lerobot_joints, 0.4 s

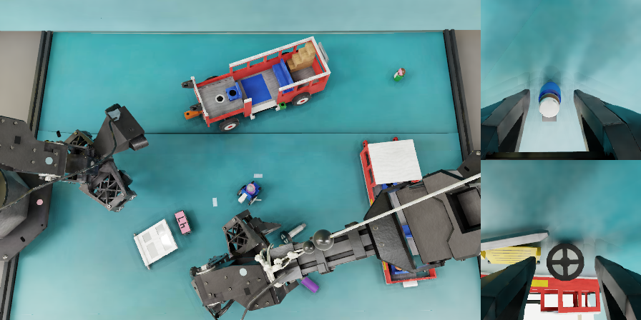R joints 16 51 -24 -13 104 -18, -63 -61 21, 39 -56 -73, 83 56 1, 44. L joints 10 -10 64 17 24 -44, 60 246 27, 16 -20 -97, -77 -63 0, 33. Camera -149 8 809, 29 1 -96, 0 -100 -1
{"right_j1.pos": 16.0, "right_j2.pos": 50.9, "right_j3.pos": -24.3, "right_j4.pos": -13.0, "right_j5.pos": 104.4, "right_j6.pos": -17.6, "right_grip.pos": 72, "left_j1.pos": 9.8, "left_j2.pos": -9.9, "left_j3.pos": 64.1, "left_j4.pos": 17.2, "left_j5.pos": 24.0, "left_j6.pos": -44.3, "left_grip.pos": 54}

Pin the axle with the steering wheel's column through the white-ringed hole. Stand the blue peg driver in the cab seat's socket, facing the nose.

{"right_j1.pos": 16.0, "right_j2.pos": 50.8, "right_j3.pos": -24.3, "right_j4.pos": -13.0, "right_j5.pos": 104.3, "right_j6.pos": -17.7, "right_grip.pos": 0, "left_j1.pos": 9.8, "left_j2.pos": -9.9, "left_j3.pos": 64.1, "left_j4.pos": 17.1, "left_j5.pos": 23.9, "left_j6.pos": -44.1, "left_grip.pos": 0}
